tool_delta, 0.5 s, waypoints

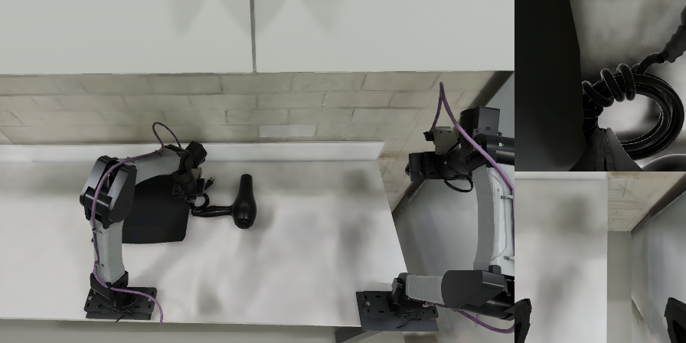R 425 638 438, 1 89 46, 100 -1 0, 90. L -252 923 517, 0 100 -4, 100 0 -1, 0. Camera 952, -2 82 57, 100 2 0

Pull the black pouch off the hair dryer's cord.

R500500500 L502473492501503501500
